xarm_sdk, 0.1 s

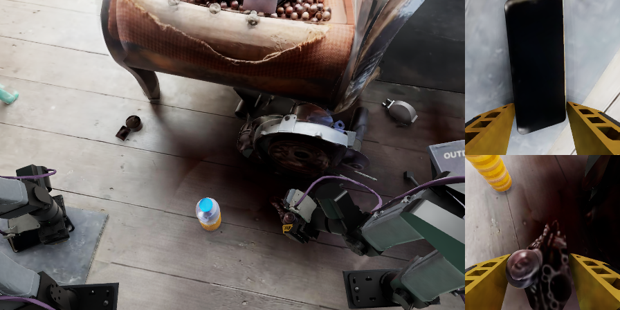R 191 -178 79, 29 52 -81, 86 -51 -2, 75. L 202 502 22, -10 29 -95, 94 33 0, 69. Camera 68 16 867, 36 -4 -93, -5 -100 2
right.set_servo_cartesian([191.0, -177.8, 78.6, -178.4, -36.4, 58.3])
right.set_gripper_position(687)
left.set_servo_cartesian([201.7, 501.9, 21.7, 179.8, -17.8, 109.4])
left.set_gripper_position(632)

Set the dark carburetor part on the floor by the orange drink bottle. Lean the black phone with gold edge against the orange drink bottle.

right.set_servo_cartesian([190.8, -178.1, 78.3, -178.3, -36.3, 58.1])
right.set_gripper_position(318)
left.set_gripper_position(257)
